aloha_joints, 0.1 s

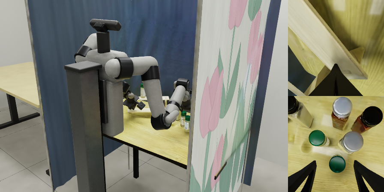R joints 7 25 1 -134 26 86 1, 450 -202 131, 51 13 -85, 24 -97 -1, 65. L joints -36 51 -78 -115 -26 67 -27, 400 194 61, 46 21 -86, -89 6 -45, 0. Camera -861 -931 768, 73 59 -34, 63 -78 0
[-0.634, 0.889, -1.367, -2.015, -0.447, 1.169, -0.464, 0.00, 0.118, 0.431, 0.010, -2.346, 0.460, 1.504, 0.021, 0.72]

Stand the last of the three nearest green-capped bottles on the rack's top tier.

[-0.627, 0.893, -1.364, -2.015, -0.437, 1.155, -0.472, 0.00, 0.117, 0.451, 0.012, -2.353, 0.463, 1.496, 0.012, 0.73]
